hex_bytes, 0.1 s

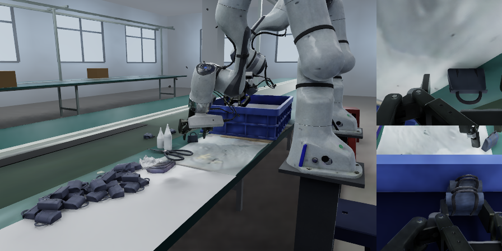R 213 219 1319, -33 66 -67, -90 0 44, 40. L 25 313 1161, -10 88 47, -97 1 -23, 83. Camera 335, 0 22 98, 100 0 0

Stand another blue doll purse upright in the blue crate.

801801806800800800FF97EF80480280487E7FB117
